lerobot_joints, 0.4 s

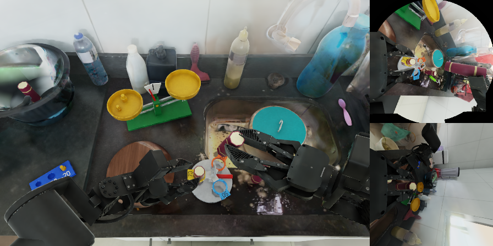R joints -62 -62 56 -157 -96 27 -39, 331 58 286, 55 79 -26, 82 -57 2, 30. L joints 47 72 37 -149 57 35 -23, 321 142 109, 38 -73 -57, -89 -45 -1, 41. Camera 140 162 691, 50 -1 -87, -1 -100 0
{"right_j1.pos": -61.7, "right_j2.pos": -61.5, "right_j3.pos": 56.2, "right_j4.pos": -157.0, "right_j5.pos": -96.4, "right_j6.pos": 27.4, "right_j7.pos": -39.2, "right_grip.pos": 28, "left_j1.pos": 46.6, "left_j2.pos": 71.8, "left_j3.pos": 36.9, "left_j4.pos": -148.9, "left_j5.pos": 56.8, "left_j6.pos": 35.1, "left_j7.pos": -22.7, "left_grip.pos": 38}

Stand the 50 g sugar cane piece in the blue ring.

{"right_j1.pos": -32.3, "right_j2.pos": -70.5, "right_j3.pos": 67.8, "right_j4.pos": -157.8, "right_j5.pos": -54.8, "right_j6.pos": 14.8, "right_j7.pos": -25.9, "right_grip.pos": 0, "left_j1.pos": 46.6, "left_j2.pos": 71.8, "left_j3.pos": 36.9, "left_j4.pos": -148.9, "left_j5.pos": 56.8, "left_j6.pos": 35.1, "left_j7.pos": -22.7, "left_grip.pos": 39}
